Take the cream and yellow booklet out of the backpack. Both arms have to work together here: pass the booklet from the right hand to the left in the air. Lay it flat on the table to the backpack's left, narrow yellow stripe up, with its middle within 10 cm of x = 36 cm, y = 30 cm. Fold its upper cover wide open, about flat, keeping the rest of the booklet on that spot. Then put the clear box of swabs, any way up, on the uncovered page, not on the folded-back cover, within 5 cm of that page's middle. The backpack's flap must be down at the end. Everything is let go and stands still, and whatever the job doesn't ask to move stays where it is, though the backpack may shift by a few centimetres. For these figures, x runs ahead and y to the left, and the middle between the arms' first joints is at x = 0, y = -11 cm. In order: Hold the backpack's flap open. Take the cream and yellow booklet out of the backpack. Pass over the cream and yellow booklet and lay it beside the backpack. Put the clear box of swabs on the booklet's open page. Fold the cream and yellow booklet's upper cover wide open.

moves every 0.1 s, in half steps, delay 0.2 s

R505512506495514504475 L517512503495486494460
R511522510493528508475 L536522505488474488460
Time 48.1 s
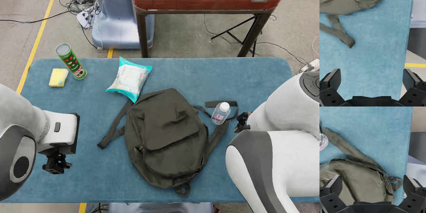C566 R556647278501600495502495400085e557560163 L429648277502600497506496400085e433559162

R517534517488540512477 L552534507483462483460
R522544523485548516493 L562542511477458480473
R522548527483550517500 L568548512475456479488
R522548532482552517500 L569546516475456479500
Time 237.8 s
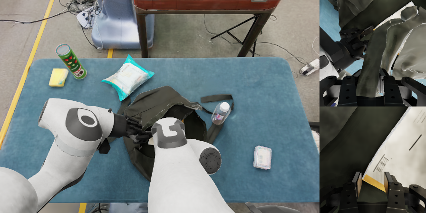C566 R517714294485594532456465582033e519565222 L486671297573568503455544578012e434552204

R497498530502498504500 L504500494
R496498529 L504500494
R496498524 L504500494
R495498522502496504500 L502500495
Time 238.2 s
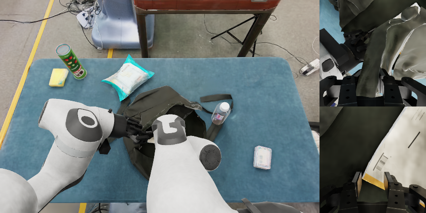C566 R516714297483593533456463582033e518566223 L486670297573569503455544578012e434552204

R495500522
R496500520
R498498514
R499498512
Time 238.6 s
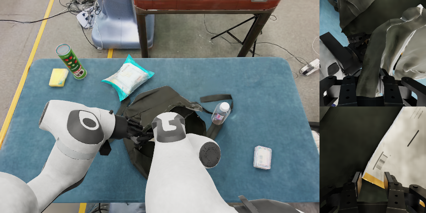C566 R516715300483593534456462582033e517567224 L487670296572569504455543578012e434552203

R500498509
R499498507
R499498507
R499498507
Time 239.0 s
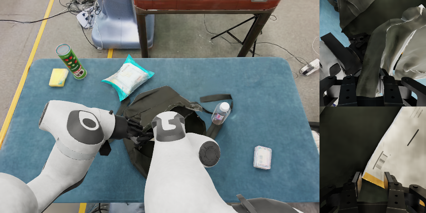C566 R516715301483592534456462581033e517567224 L487670296572569504455543579012e434552203

R499498503
hold
hold
R496500497
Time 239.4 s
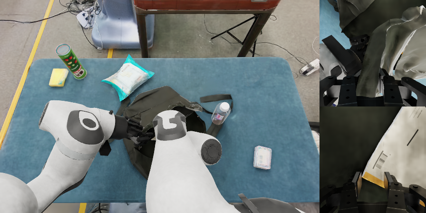C566 R516714302481592534455461580033e517567224 L487670296572569504455542579012e434552203

R496500497
R498500496
R498500496
R498500496
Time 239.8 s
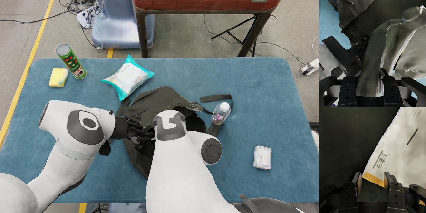C566 R516714302481592534456461581033e517567224 L487670296572569504455542579012e434552203

R498500496
R498500496
hold
hold
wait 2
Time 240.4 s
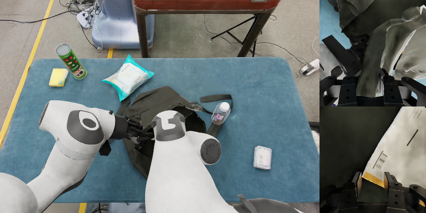C566 R515714302481592534456461581033e517567224 L487670296572569504455542579012e434552203

hold
R502500495
R503500492
R499500489
R497500488
R494502487
R492502488
R492502493
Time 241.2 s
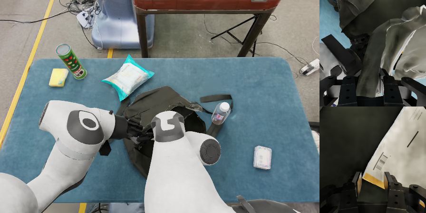C566 R515714301481592533455462581033e516567223 L487670296572569504455542579012e434552203

R492502497503502501500
R492500502
R490500507
R488500512
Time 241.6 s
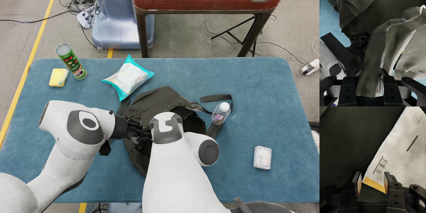C566 R513714301481592533455462581033e516567223 L487670296572569504455542579012e434552203

R488500517
R484500518
R483502521
R483502521
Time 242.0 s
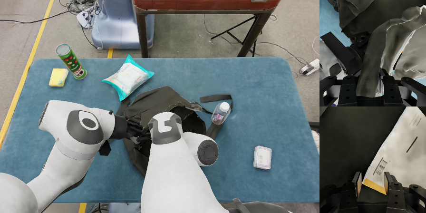C566 R513714301480592533455461580033e516567223 L486670296572569504455542579012e434552203

R482502522504500500500
R483502521
R484502518 L505500497
R485502516 L505500497
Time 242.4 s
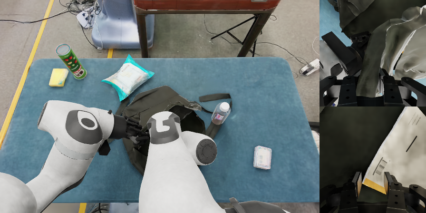C566 R512714302480592534455461580033e515568223 L486670296572569504455543578012e434552203

R485502516 L505500497
R485502516 L505500497
R487502515 L505500497
R488502512 L507502497
R491502509 L508502494
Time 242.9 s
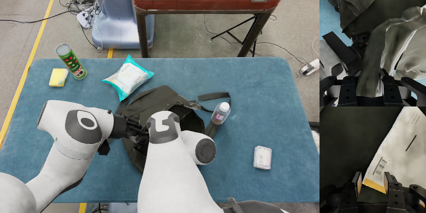C566 R511714303480592535456460580033e514568223 L486670297572569505454542578012e434552203

R494502505 L508502494
R496500502 L508502494
L510500493
L510500493
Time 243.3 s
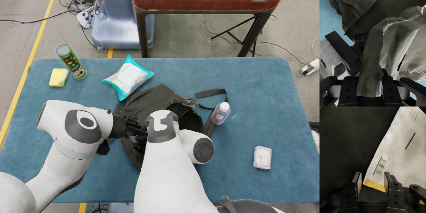C566 R510715304480591536456459580033e513569223 L485670297572569505454543578012e434552203

L510500493
L510500493
R505494491503500501500 L510500493
R510488484506500504500 L510500493
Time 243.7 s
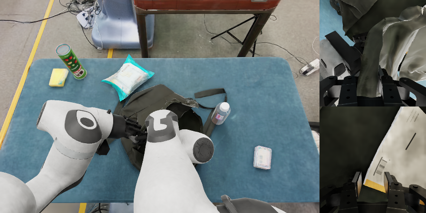C566 R510715305480591536455459580033e513569224 L485670297572569505454543578012e434552203

R516484477507502506500 L511500490
R525480473507502506500 L511502490
R529482467505500506500 L511504486
R528482460502500508500 L509504482
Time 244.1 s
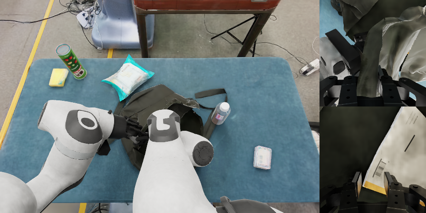C566 R510715304480590538455457578033e513569223 L486670296572569504455543579012e434552203

R528482456500500509500 L508506479
R528482452500500509500 L507506477
R526480448498502510500 L505506478
R527480445498502510500 L501504478503494501490
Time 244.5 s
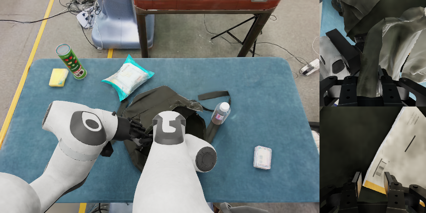C566 R513714302482590540454456577033e513569221 L489671294573569502457543579012e434552203

R525482449496502511500 L495502485503494501490
R524484451496500511500 L489500490504492503490
R519486460493500510500 L485498496504492503490
R517490466493502508500 L483496501505492502490
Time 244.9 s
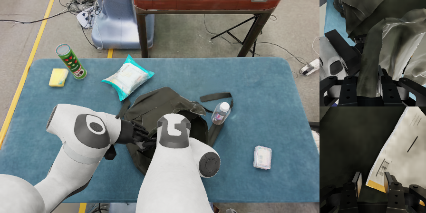C566 R515714299482590540454456577033e514568220 L491672291573568500458545579012e435552203

R516494468490502507500 L479494508505492502490
R517498470488502503500 L475492514505492502490
R518496472489502505500 L475492514505492502490
R519494474491504504500 L474490519505492502490
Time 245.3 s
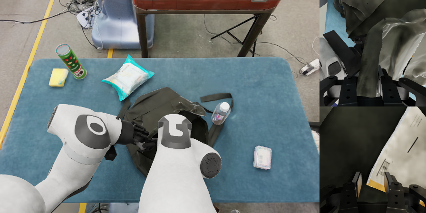C566 R515714298482590539454457577033e515567220 L492672291573568500459545579012e435552203

R520492477492504506500 L472488524505492502490
R523490478494506505500 L470488525505492502490
R522490476494506505500 L470488530504492503490
R519492475494504505500 L466488531504492503490
